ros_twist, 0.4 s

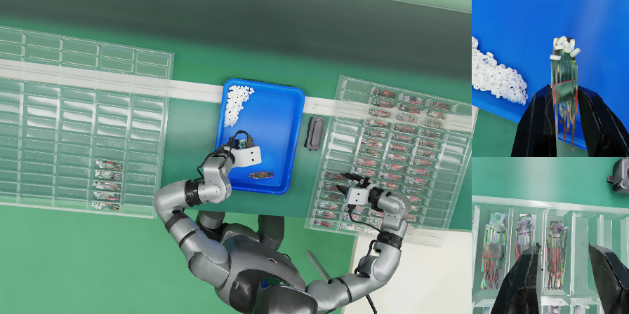R 286 -194 59, -3 59 -81, 96 25 15, 38. L 267 154 72, 36 -29 -89, -83 -54 -16, 19. Camera 341 302 991, -12 -17 -98, 39 -91 11

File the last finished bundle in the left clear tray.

right_twist: {linear: {x: 0.000, y: 0.000, z: 0.000}, angular: {x: 0.00, y: 0.00, z: 0.00}}
right_gripper: {position: 0.038}
left_twist: {linear: {x: -0.011, y: 0.229, z: 0.029}, angular: {x: 0.08, y: -0.61, z: 1.14}}
left_gripper: {position: 0.000}
